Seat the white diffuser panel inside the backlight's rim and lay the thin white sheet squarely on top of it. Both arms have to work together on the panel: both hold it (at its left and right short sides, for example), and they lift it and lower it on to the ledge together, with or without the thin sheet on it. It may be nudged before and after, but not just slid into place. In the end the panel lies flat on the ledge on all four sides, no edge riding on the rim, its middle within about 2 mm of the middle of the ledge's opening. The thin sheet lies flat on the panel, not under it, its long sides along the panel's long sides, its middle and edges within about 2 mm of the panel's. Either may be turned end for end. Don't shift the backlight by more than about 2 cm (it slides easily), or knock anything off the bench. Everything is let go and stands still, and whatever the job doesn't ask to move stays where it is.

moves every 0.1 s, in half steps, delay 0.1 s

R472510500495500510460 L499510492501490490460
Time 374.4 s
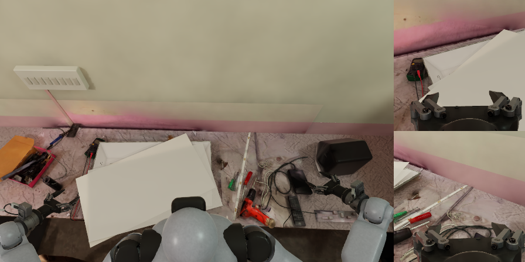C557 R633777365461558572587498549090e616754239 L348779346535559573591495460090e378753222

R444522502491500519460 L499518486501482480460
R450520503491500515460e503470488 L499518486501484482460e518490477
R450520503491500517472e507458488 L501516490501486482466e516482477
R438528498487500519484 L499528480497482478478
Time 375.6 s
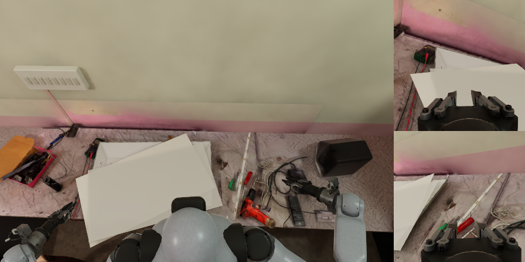C557 R602788367440553560580542544032e619743240 L346790338529543585590456491027e389753211

R442530500481498517500 L497520486504482474500e509468481
R452522499485498513500 L497532480497486482500
R452520499487498511500 L499526480499488480500
R440522500483498517500e520458531 L497524480502484474500e509482489
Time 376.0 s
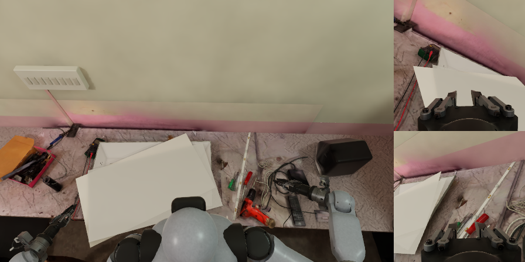C557 R593793368435553554575554538032e622737244 L345792336527536589582443499027e391750208

R450518501487498513500e522448534 L495522486503486480500e501468490
R454526497483498511500 L499530480499488480500
R442526498481498515500 L499530478502486474500
R450520499485496511500 L497524482501490480500e500482496
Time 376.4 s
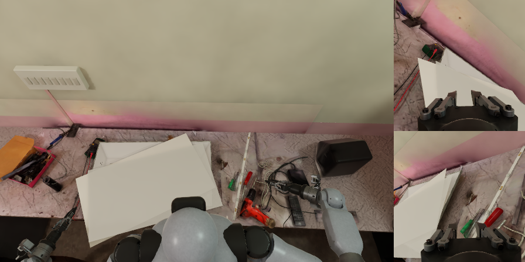C557 R582797369428551547568566532032e625731250 L344797332523530593571429505027e393747207

R452520499483498511500e517470541 L497522486503488478500e492474497
R440522502479498515500e520468555 L499530480504486472500
R452522497485496509500 L499530480501490480500
R454522497485498509500 L497522484503490480500e494486502
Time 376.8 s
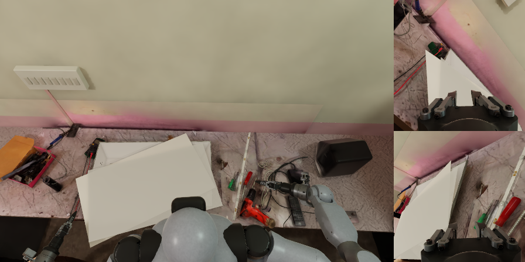C557 R572801369423550540562575525032e628728259 L343801328519524595558419509027e393746206

R442526498479498513500 L497518486506488472500e490482503
R452518497483496509500 L501528480499492480500
R456518497483498509500 L499526482503492480500
R442524500477498513500 L497524480508488472500e492494505
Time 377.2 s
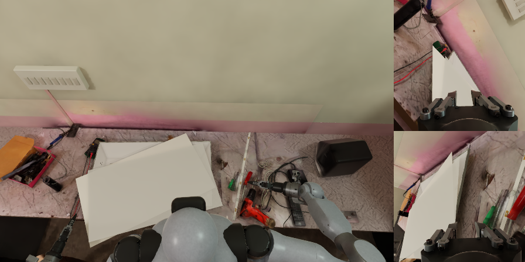C557 R562805370419548534555582515032e630728267 L343804326516517597544410508027e392744206

R454522497483496509500 L497522486503490480500e484482507
R458522497484496507500 L501528482501494480500
R446526500475498508500 L499528480506490472500
R456518497484496507500 L499524484505492480500e485496509
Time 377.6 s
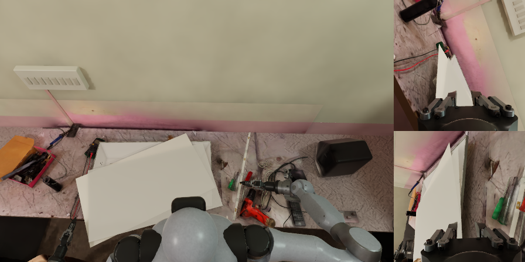C557 R551810371415547525549587504032e632728277 L342809322511510599526404507027e391744207

R462518498486496505500 L499518488505494480500e477490515
R458522501480498507500 L501524484503494478500
R454518499482496507500 L499528480503494478500
R478514497490498501500 L499514492505496488500e479494515
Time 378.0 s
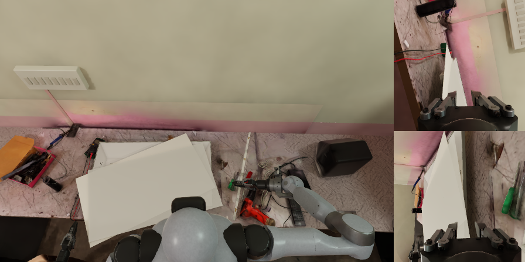C557 R542813371412545518545589494032e632729288 L341812319508505600511401504027e389744209

R482512497492500501500 L496510496505496492500e473484518
R478510499490500503500 L503514492501498488500
R478512499490498503500 L501516488501498488500
R484510499492498501500 L501510492503498492500
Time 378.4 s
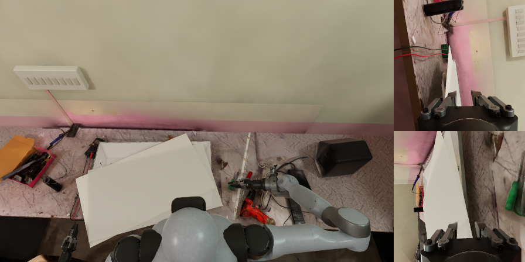C557 R538815371411544515543590489032e632729293 L341814318505502600504400501027e385744211

R488510499494498502500 L498508496502498494500e479490515
R488508499 L498504498502498494500e475484518
R490508497494500500500 L502512496498500494500
R490506499494500502500 L501510492500498494500
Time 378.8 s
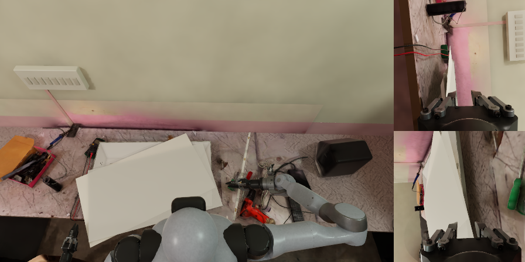C557 R536816372411544513543589486032e631729297 L340815317504499600500400499027e383743213

R486504499496498502500e496490526 L500506494502498494500
R492506499e497488522 L500504498e487494511
Le487492511
L502504498
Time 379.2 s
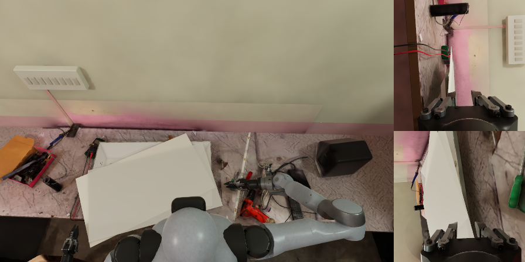C557 R534817371411544511542589484032e631728300 L340816317503498600498400498027e382743214

L500504496
L500502496
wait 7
L505522508
L509538515
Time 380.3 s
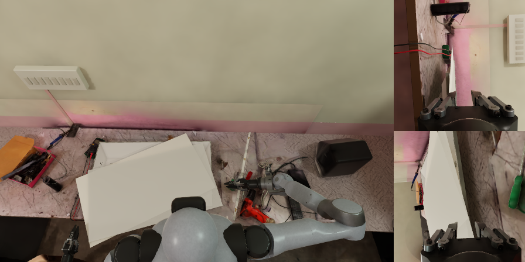C557 R534817371411544511542589484032e631728300 L341818316503499600498400499027e382744215

L507528516
L511518517
L517516519
L519512519e493508510
